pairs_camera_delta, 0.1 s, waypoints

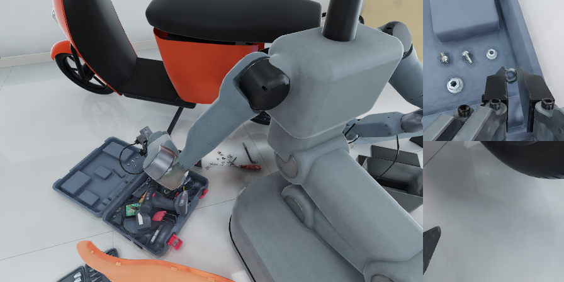R 469 -63 1371, -55 1 84, 73 -49 48, 101. L -364 60 1285, -50 20 84, 66 -54 52, 10. Camera 1033, 0 -70 -71

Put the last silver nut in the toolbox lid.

L: position x=-20 y=+25 z=+14 rotation rx=-0.2 ry=-0.2 rz=+0.3 grip=-10
